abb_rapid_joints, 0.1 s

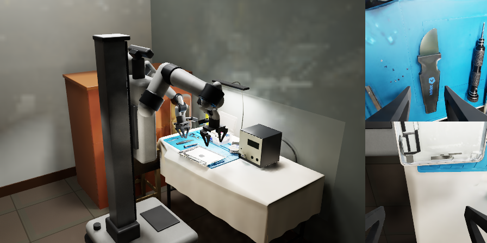R joints -54 73 -74 -141 -7 59 -58, 309 -182 145, 1 -1 -100, 100 0 1, 89. L joints -66 41 -94 -77 117 38 11, 383 185 37, 3 -26 -97, -7 -96 26, 37. Camera -731 -1366 832, 54 77 -34, 81 -58 0
T_ROB_R: MoveAbsJ [-53.8,72.7,-74.1,-140.8,-7.1,58.8,-57.8], vmax, fine, tool0;
T_ROB_R: g_MoveTo 89.2;
T_ROB_L: MoveAbsJ [-65.7,41.1,-93.6,-77.2,117.4,38.2,11.1], vmax, fine, tool0;
T_ROB_L: g_MoveTo 37.3;

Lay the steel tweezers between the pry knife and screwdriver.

T_ROB_R: g_MoveTo 89.1;
T_ROB_L: MoveAbsJ [-70.7,40.6,-98.2,-75.7,110.6,36.6,6.3], vmax, fine, tool0;
T_ROB_L: g_MoveTo 37.4;
